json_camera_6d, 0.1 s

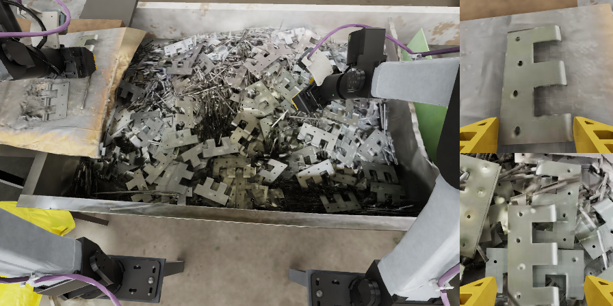R 198 -165 657, -40 -16 90, 70 -69 19, 61. L -362 -218 588, 5 -37 93, 100 1 -4, 51. Camera 661, -3 -39 -92
{"right": {"position": [0.198, -0.165, 0.657], "rotation": [-0.590, -0.708, -0.388, 0.700, -0.688, 0.191], "gripper": 0.061}, "left": {"position": [-0.362, -0.218, 0.588], "rotation": [-0.004, -0.931, -0.366, 0.999, 0.013, -0.044], "gripper": 0.051}}

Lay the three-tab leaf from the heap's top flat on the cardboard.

{"right": {"position": [0.198, -0.165, 0.657], "rotation": [-0.590, -0.708, -0.388, 0.700, -0.688, 0.191], "gripper": 0.060}, "left": {"position": [-0.359, -0.216, 0.590], "rotation": [-0.006, -0.933, -0.359, 0.999, 0.012, -0.048], "gripper": 0.011}}
